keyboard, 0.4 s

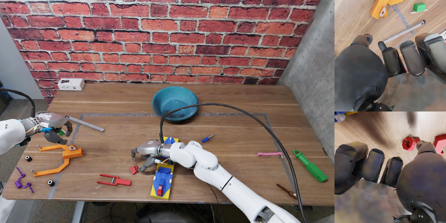R -129 849 429, -45 87 -21, 46 2 -89, 44, tips -23 -129 249, -20 -183 250, -3 -137 150, 18 -140 143, 34 -151 127. L -400 688 461, 0 100 0, -8 0 100, 16, tips -42 153 235, -42 175 234, -19 146 142, 0 150 131, 19 159 122. Camera 890, 0 75 66, 100 0 0

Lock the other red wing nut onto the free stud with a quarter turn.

R> a4 f14 s2 z3 L> z3
